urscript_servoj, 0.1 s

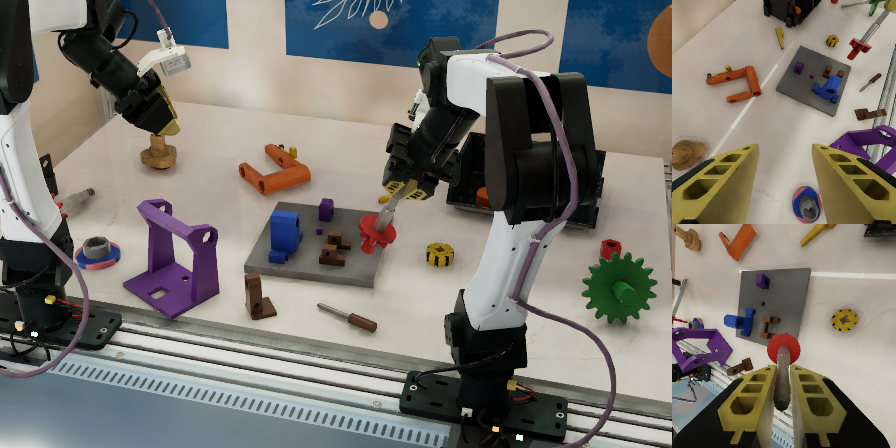R joints 24 70 57 -50 -16 19, 239 -141 160, 27 43 -86, 23 -90 -38, 12. L joints 7 83 70 -62 39 61, 299 233 191, 28 -60 -75, -87 -49 7, 50. Camera -816 -344 756, 82 23 -52, 27 -96 0
servoj([0.4229, 1.2260, 0.9969, -0.8744, -0.2812, 0.3300]) # right
rq_move(223) # right
servoj([0.1149, 1.4471, 1.2161, -1.0735, 0.6826, 1.0633]) # left
rq_move(117) # left

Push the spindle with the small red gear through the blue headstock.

servoj([0.4422, 1.3160, 1.0219, -0.6545, -0.3827, 0.5675]) # right
rq_move(255) # right
servoj([0.0919, 1.5347, 1.2649, -1.0559, 0.7517, 1.1743]) # left
